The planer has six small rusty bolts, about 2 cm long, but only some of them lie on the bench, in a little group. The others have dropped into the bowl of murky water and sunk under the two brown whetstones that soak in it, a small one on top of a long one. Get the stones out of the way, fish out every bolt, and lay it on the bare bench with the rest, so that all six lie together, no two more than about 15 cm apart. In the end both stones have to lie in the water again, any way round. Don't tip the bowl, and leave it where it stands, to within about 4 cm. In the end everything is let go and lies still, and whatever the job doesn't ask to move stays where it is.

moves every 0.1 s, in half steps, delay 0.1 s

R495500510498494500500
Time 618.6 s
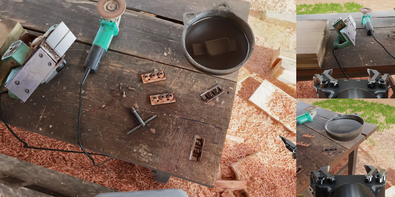C567 R600684307466556576591498542088e603654165 L379686294528560575594500465089e388649151

R488500521498488500500
R487500527496484502500e546452535
R492502519496488502500e539444526
R496502520496490500500
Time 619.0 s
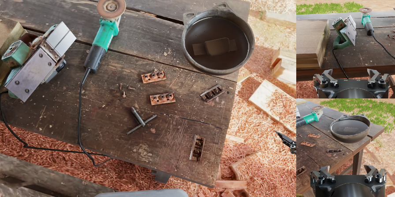C567 R597684312459558571586499551088e609649170 L379686294528560575594500465089e388649151

R492500521496486500500
R487498525496484500500e539462547
R491500527496484500500e537458546
R494502519496488500500
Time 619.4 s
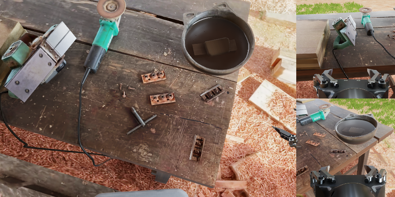C567 R594684317452559564580500560088e616642178 L379686294528560575594500465089e388649151

R496500520498488502500
R491498523496484502500
R489500527496482500500
R491500527496484500500e526474555
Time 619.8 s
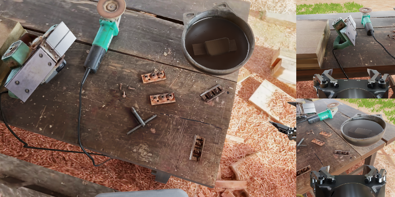C567 R592684322444561557573503569088e622638188 L379686294528560575594500465089e388649151

R493500525496486500500e522474553
R491500525494488497500
R491500525496488498500
R489498527496488498500
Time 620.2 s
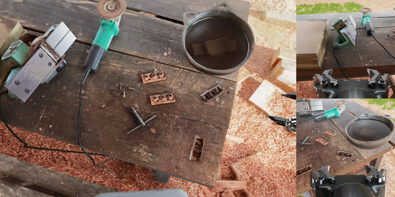C567 R589684327439563549565504576088e626635199 L379686294528560575594500465089e388649151

R491500527496488498500
R494498519496492498500
R496500518496494496500
R491500523496492496500
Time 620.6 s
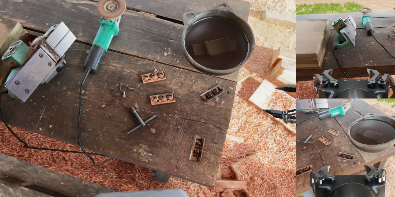C567 R587684331438565543561505579088e628634209 L379686294528560575594500465089e388649151

R487500527494488495500
R489500527495490493500
R491498529495490493500
R492498521496492496500
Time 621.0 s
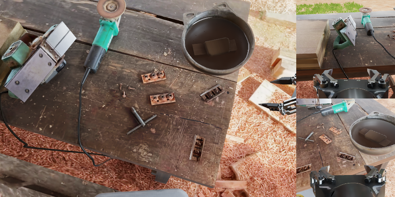C567 R584684336437570535554506584088e630633218 L379686294528560575594500465089e388649151

R491500523496492496494
R491502523496492496494
R487500529496490496495
R491500527494492495500
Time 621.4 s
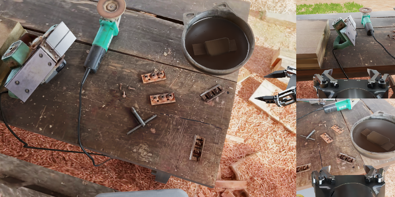C567 R581684341438572529548507587082e630633228 L379686294528560575594500465089e388649151

R489498529494492495500
R489498529496492496500
R494498521498494496500
R494500519499492492500
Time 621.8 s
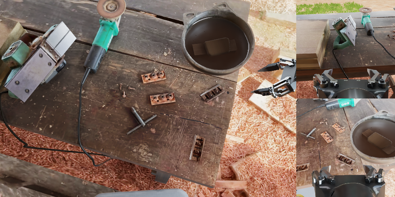C567 R579685346438575523544508590082e629632238 L379686294528560575594500465089e388649151

R491500523500490486500
R485498529500488484500
R489496523499490488500
R489498523499490488500
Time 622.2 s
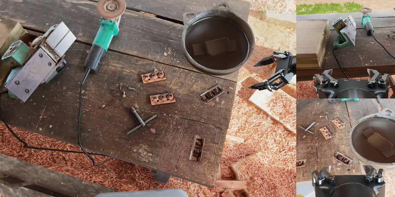C567 R576685350445581518537505593082e627631247 L379686294528560575594500465089e388649151

R491500525500490484500
R485500527500488482500
R490500519502492486500
R492502519501492488500
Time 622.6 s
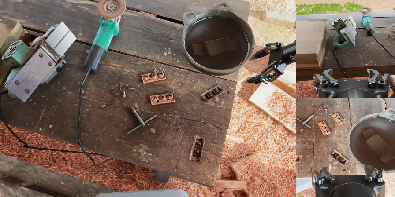C567 R574685355453587515530500595082e625628255 L379686294528560575594500465089e388649151

R491504523500490486500e482468538
R485502527498488484500e477460546
R493500523500492484500
R493502523500492486500
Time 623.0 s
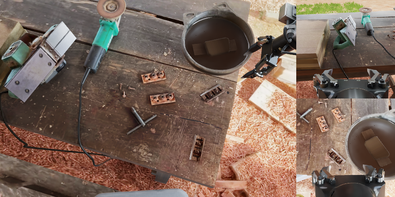C567 R572685360462592511523498597082e621623263 L379686294528560575594500465089e388649151

R491504523500490486500
R487502525500490484500e472462539
R489502525500490484500e472456535
R491500527500490484500
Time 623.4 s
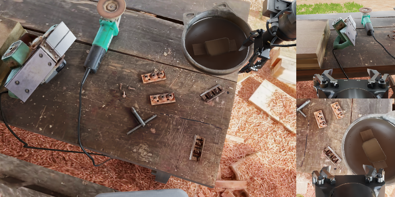C567 R569686365471595508516496599082e616618271 L379686294528560575594500465089e388649151

R491502527500492484500
R491502525500490484500
R489502525500490486500e462458532
R491502525500490486500e458450532
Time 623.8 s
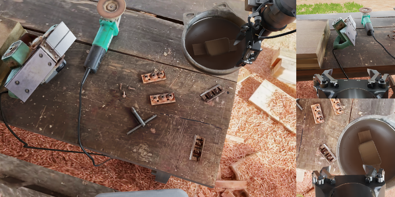C567 R566687370481598506508495600082e609613278 L379686294528560575594500465089e388649151

R495502528502492482500
R493502527502492484500
R491502525500490484500
R491504525500490484500e448464533
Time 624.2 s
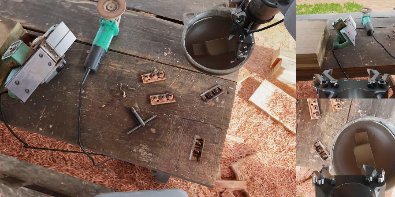C567 R564687375492599506500494600082e600606285 L379686294528560575594500465089e388649151

R489506527500490484500e444460530
R495500528500492484500
R493500525500492486500
R498502516499494490500
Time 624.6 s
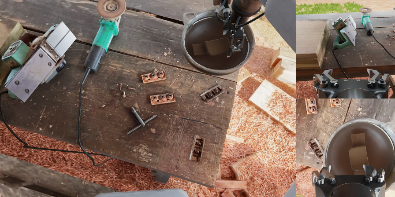C567 R561687381502600506492494600082e591600291 L379686294528560575594500465089e388649151

R496504514499496492500e464476514
R498504516501494490500e456472513
R498498518501494488500
R496498516501494490500
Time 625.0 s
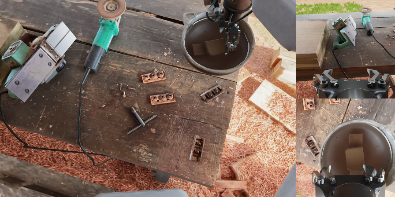C567 R560688383508599506488495599082e583597294 L379686294528560575594500465089e388649151

R496502516499494490500
R496504514499496492500e462486512
R497502512501498494500e463482510
R503498508501498494500
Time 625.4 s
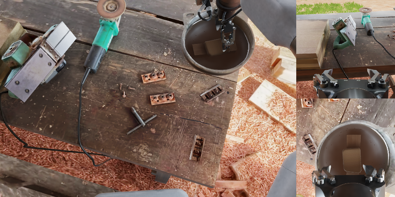C567 R558688386514599506484496599082e577596297 L379686294528560575594500465089e388649151

R501498508501498494500
R499500508501498494500
R497502508501496494500
R499502508498496496500e469488507
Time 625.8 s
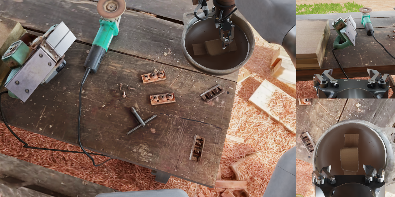C567 R558688387517598507482496598082e573594298 L379686294528560575594500465089e388649151

R499502508498496496500e465486506
R503498512501498492500
R499498510501498494500
R497500510501498494500
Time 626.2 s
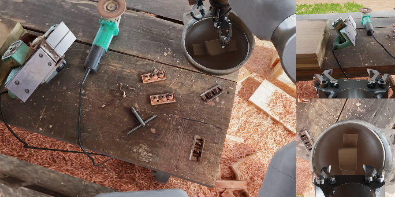C567 R556688389520598507479497598082e568593299 L379686294528560575594500465089e388649151

R499502508501498494500
R497502508501496494500
R499502508501496494500e471494505
R499500506e475492503
